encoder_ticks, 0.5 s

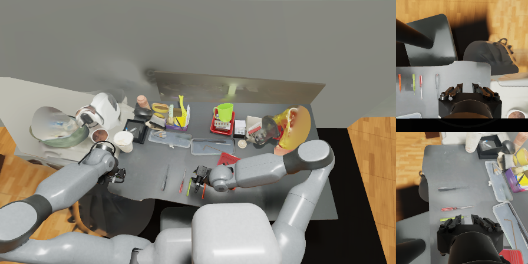R joints 35 56 -94 124 100 -33 30, 356 34 138, 25 37 -89, 93 -35 12, 29. L joints 78 43 -22 -120 50 -46 9, 334 369 241, 1 0 -100, 23 97 0, 28. Camera 50 31 1386, 40 -2 -92, -3 -100 1
2445,2690,980,3454,3183,1673,2387,29,2936,2539,1801,687,2614,1530,2151,28

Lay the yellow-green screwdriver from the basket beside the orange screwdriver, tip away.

2485,2741,907,3412,3082,1682,2254,30,2936,2539,1801,687,2614,1530,2151,29
